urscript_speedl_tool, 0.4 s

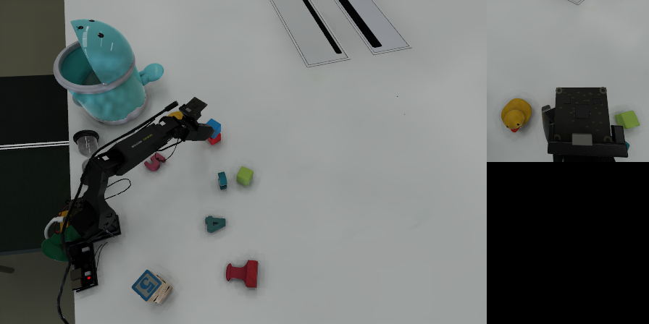R -51 450 314, 47 74 49, 78 -8 -62, 36. Camera 523, 5 88 47, 100 -6 0

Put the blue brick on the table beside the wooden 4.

speedl(in_tool([0.001, 0.000, 0.002, 0.01, 0.01, -0.01]), a=5)
rq_move(133)
